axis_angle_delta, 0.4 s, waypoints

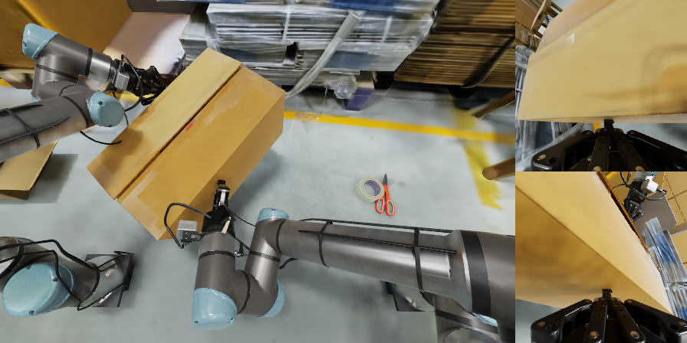R 266 103 340, 91 11 -39, 41 -29 87, 0. L 585 300 365, 21 -67 -71, -61 48 -63, 0. Camera 74 -8 854, 41 1 -91, 1 -100 -1

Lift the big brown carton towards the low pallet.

right position: 1.1 1.5 0.1; rotation: -0.03 0.00 1.00 3.4; gripper: 0.0
left position: -0.7 3.1 0.2; rotation: -0.19 0.06 0.98 3.3
